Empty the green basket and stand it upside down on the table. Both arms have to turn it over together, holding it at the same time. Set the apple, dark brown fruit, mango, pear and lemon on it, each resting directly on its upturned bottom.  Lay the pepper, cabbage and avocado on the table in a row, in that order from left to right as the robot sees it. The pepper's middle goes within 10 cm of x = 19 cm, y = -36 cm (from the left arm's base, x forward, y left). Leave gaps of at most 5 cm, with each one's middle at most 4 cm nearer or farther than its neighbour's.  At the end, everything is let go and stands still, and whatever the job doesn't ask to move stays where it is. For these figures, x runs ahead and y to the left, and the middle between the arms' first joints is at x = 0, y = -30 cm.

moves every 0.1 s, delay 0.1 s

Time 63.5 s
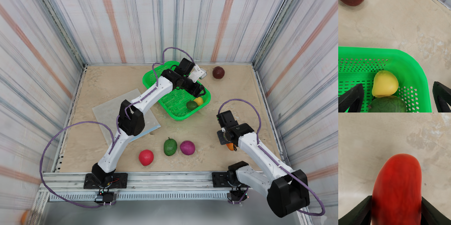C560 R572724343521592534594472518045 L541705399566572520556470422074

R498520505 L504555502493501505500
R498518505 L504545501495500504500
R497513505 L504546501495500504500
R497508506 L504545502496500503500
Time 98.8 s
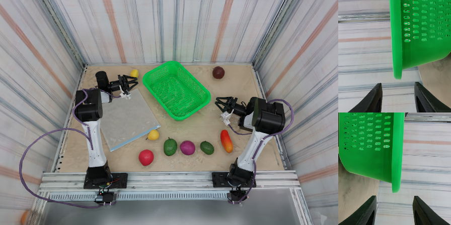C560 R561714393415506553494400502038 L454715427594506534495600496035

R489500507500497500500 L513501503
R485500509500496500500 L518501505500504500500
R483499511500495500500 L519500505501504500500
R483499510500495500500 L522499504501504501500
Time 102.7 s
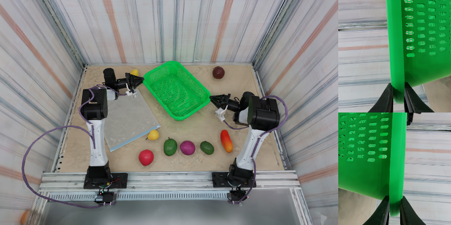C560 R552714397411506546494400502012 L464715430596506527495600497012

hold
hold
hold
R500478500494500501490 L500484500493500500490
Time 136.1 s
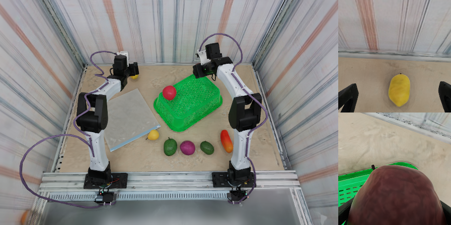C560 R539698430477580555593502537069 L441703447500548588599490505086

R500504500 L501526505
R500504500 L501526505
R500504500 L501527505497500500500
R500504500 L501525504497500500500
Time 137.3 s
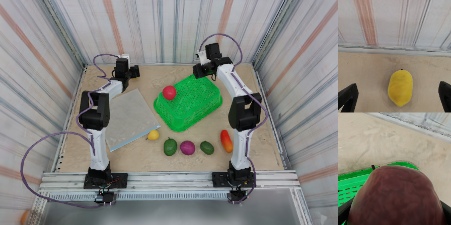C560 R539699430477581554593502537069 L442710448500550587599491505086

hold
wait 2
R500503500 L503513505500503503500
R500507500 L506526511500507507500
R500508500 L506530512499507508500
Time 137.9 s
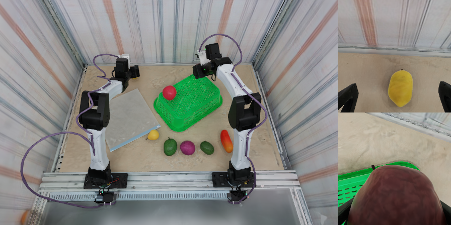C560 R539700430477581554593502537070 L442711449500549587600491504086

R500511501 L507539515499508510500
R499510502 L507534519501508509500
R499507503 L507518520504507507500
R499506503 L507516523505506505500
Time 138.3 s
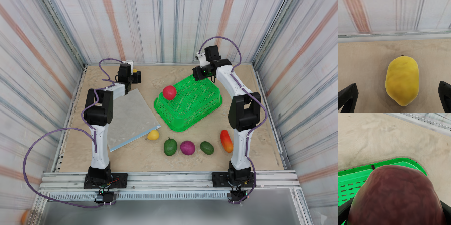C560 R539704429477582552593502537070 L443728451502554584600499498086

R499503504 L506517526505504503500
R499505504 L505514525505503502500
R499505503 L504514519504502502500
R499504503 L503505512503502502500
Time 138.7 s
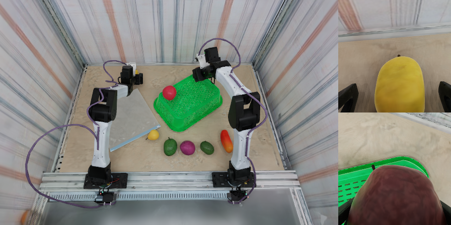C560 R539706429477582553593502537070 L444735456503553585600501496086

R499503503 L503496512504502502500
R499502503 L503491511504502501500
R499501503 L503492510504502501500
R499501502501500500522 L503495508503501501495
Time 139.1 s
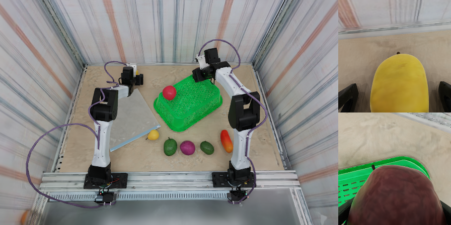C560 R539707429477582553593502537070 L444735457503552585600501496086

R499501502501500500522 L502497508502501502495
R499501502501500500513 L502498506502501501492
R499501502 L502499503501501501492
L501500501500501501492
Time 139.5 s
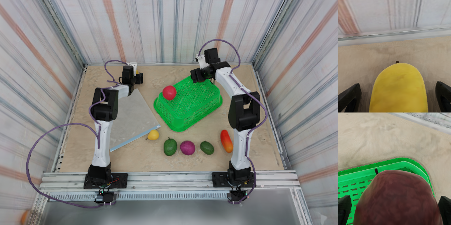C560 R539706430477581554593502537090 L445734459503550587600502495076

R500502500 L501501500500501500492
R500502499 L501501500500500500492
L501501500500500500492
L500501500500500500492
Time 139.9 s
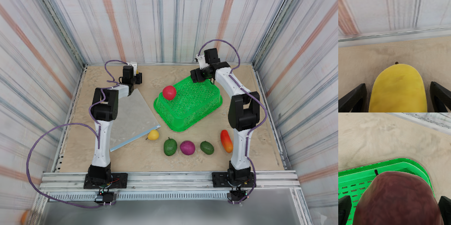C560 R539707430477581554593502537090 L445734459503550587600502495065

L500500500500500500492
L501499500500500500492
L501499500500500500492
L500499500500500500492
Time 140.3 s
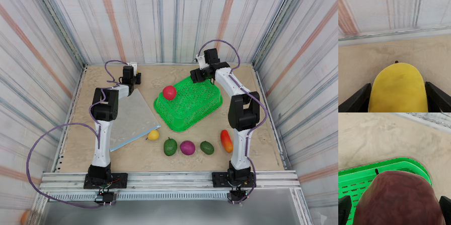C560 R539707430477581553593502537090 L445735459503550586600502495054

L500499500500500500492
L501499500500500500492
L500499500500500500492
L500499500500500500492
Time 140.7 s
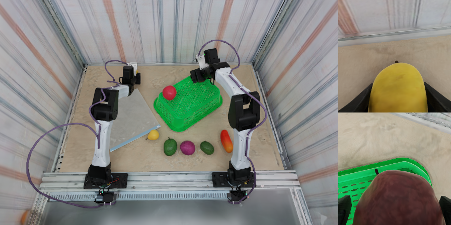C560 R539707430477581553593502537090 L445735459503550586600502495047

L500499500500500500492
L500499500500500500495
L500499500500500500506
R502477494 L499479491
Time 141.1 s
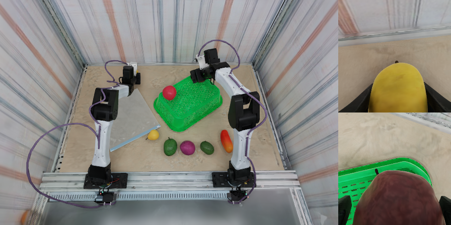C560 R539707430477581553593502537090 L445735459503550586600502495046

R503455488 L498459481
R508451475 L498445480
R512450465501502500500 L498432482500502500500
R516457454 L499428487502503500500
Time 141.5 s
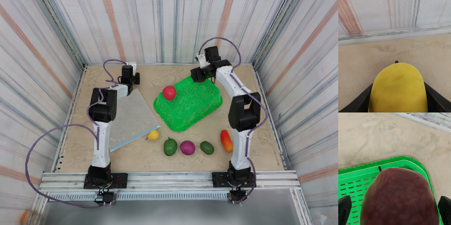C560 R540701426477582552593502537090 L444726456504550587600502495046

R519467450499504499500 L499438488500504500500
R520477450499504499500 L498446489498504500500
R522485451498505499500 L497446491497504500500
R519487464499505499500 L496454491498503500500
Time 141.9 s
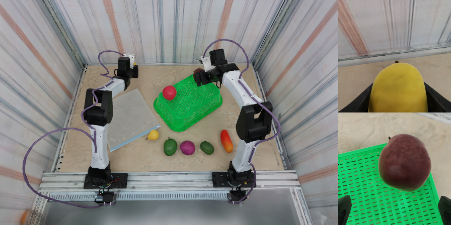C560 R543696411478583551593503536090 L445712455507550586600502491046

R519485466500506500500 L496447491
R520485463501506500500 L497444490500503500500
R523486455500506499500 L498438490500504500500
R519482468502505499500 L497445490500503500500
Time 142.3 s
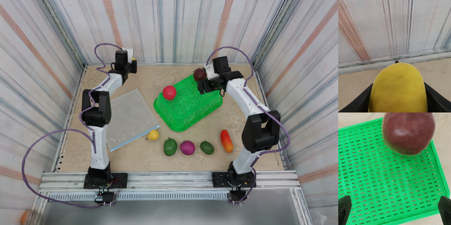C560 R547697399479585549594503534090 L445702455509551586599502488046

R521482468502506499500 L499444488500504500500
R523488463500507499500 L502445485500504500500
R527493454498507499500 L505443484499505500500
R523489465500507499500 L504450484500504500500
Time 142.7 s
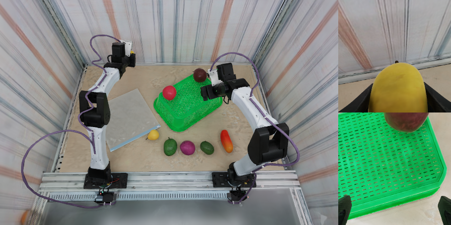C560 R550695389481585549595503532090 L446691455512551585599502485046

R522489465500507499495 L515456480501505500500
R522492461499507499495 L525466475500505499500
R525496453497507499500 L535470473500506499500
R523493462498506499500 L532473476500506499500
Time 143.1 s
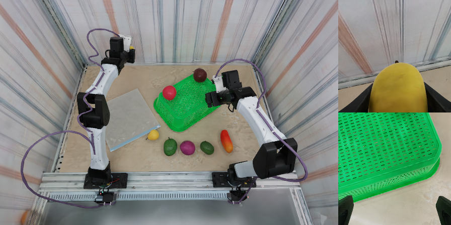C560 R554694379482585550596503529086 L450683453515550585598502481046

R522493462498506498500 L535476474500506499500
R522496459497506498500 L534481473500504499500
R525499450496507498500 L538483472501504499500
R522498460497506498500 L530486474500503499500
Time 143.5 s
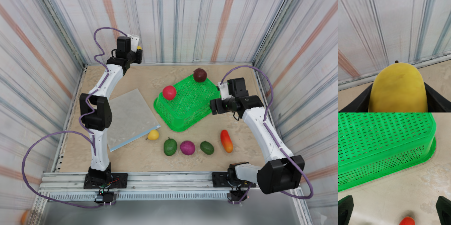C560 R559693369484585550596502526086 L462681449522550584596502474046

R521499460497506498500 L530486476501502498500
R521503457496506498500 L528484477502501498500
R524506450495507498500 L532483475503501498500
R520503459496506498500 L525480479504500498500
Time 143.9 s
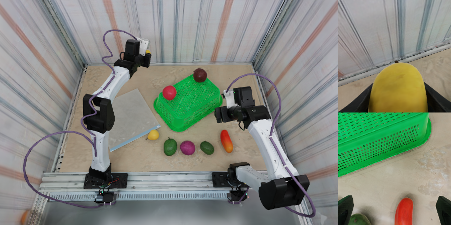C560 R563693358487586550597502522086 L473683444527552581595502468046

R518511462496505498500 L528478479504500497500
R517522463495505498500 L527477480505499497500
R519530458495506498500 L531478478505500497500
R514519468497504498500 L523479480504499497500
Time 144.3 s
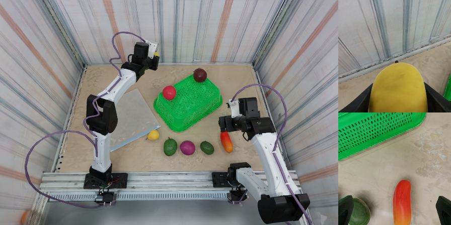C560 R567698350489587548598502518086 L483683440530551581593501464046

R511521474497503498500 L524478480504500497500
R510528477497503498500 L523478481504499497500
R512538475497504497500 L528479480505499497500
R510526483499504498500 L524479482504499497500
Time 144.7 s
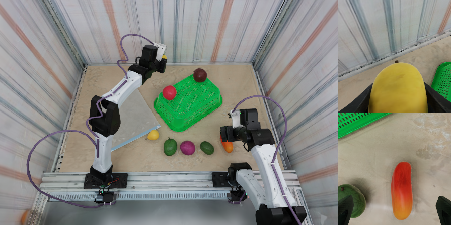C560 R569707341491589544599503515086 L493683436534550580592501460046

R508507494503503498500 L527480481504500497500
R507496502505502498500 L527481482504500497500
R506496502504502498500 L531481482504500497500
R506496501503502498500 L538482480504501496500
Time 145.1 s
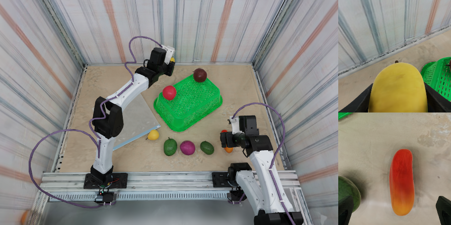C560 R570712338492590544599503514086 L505683430539549578589501455046

R505496500503502498500 L541482481505501496500
R505496500503502498500 L540486484504500496500
R505497500 L539492487503500497500
R503499500 L539498488502500498500
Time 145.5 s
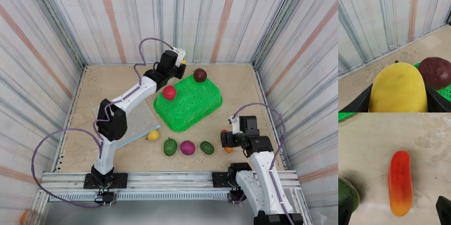C560 R571711338493589546599501513086 L520677423545544577586500450046

R502500499 L538502487501500499500
L539502485500500499500
L539501484500500499500
L538503483499500499500
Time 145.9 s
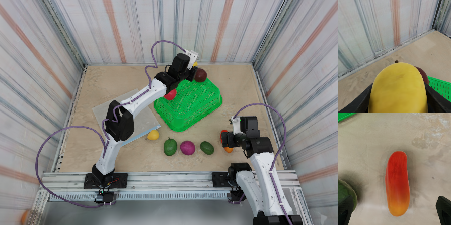C560 R571711338494588547599500512086 L534676419550541576583499445046

L536510483498501501500
L536515483497501502500
L535519483497501503500
L527531486496501505500
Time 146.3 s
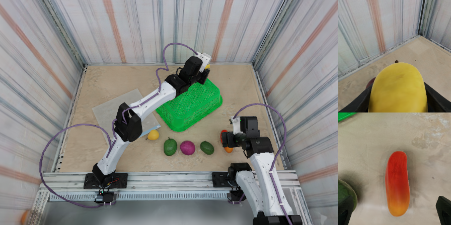C560 R571711338494588547599500512086 L548676414556538574580499440046

L519542488495501506500
L512547492494500507500
L506538495495499506500
L503537496496500505500
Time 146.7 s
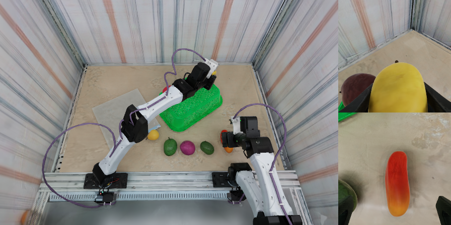C560 R571711338494588547599500512086 L554686411556543571578500438046

L502534495496500505500
L501533495497500505500
L502531495497501504500
L502531495497501504500
